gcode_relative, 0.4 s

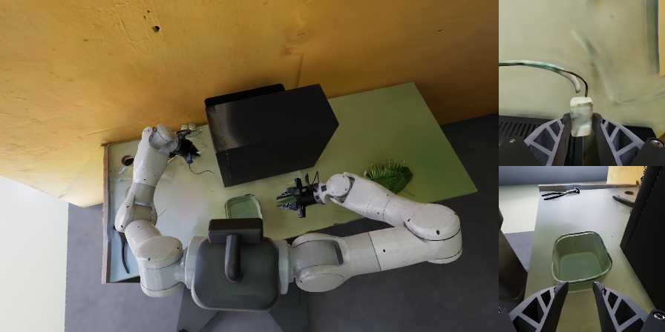R 237 -147 171, -2 82 -58, 100 3 0, 28. L 509 205 67, 17 -42 -89, 93 36 1, 19. Camera -47 -40 1197, 39 1 -92, -2 -100 -2

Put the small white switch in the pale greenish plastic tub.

T1 G91 G1 X0.0 Y0.0 Z0.0 A0.0 B0.0 C0.0 S28.5
T2 G91 G1 X-29.5 Y-0.5 Z3.3 A-0.6 B0.1 C-1.4 S0.0
